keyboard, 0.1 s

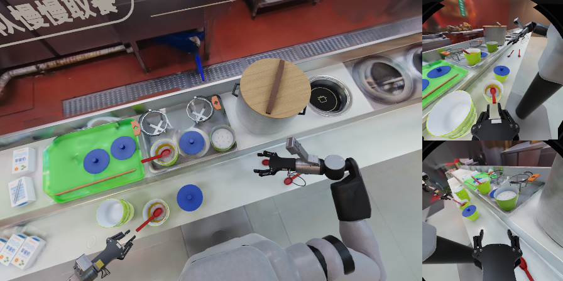R 192 780 185, -87 47 16, 32 28 91, 70. L -306 823 -85, 57 50 65, 75 1 -67, 24. Camera 845, 0 94 34, 100 0 0

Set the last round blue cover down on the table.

R> a22 f6 s12 q3 j1
